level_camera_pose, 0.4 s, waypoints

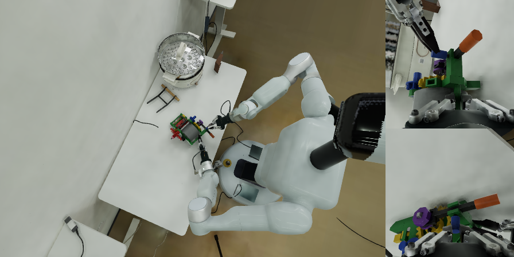R 92 1251 299, -69 70 -17, 23 -1 -97, 13. L 39 1291 250, -20 33 92, 25 93 -28, 10. Camera 1336, 0 97 23, 100 0 0
R523813325431570483523499403013 L510823313480533592525593472010

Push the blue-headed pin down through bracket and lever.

R523815325432571483523499403000 L510823313480533592525593472000
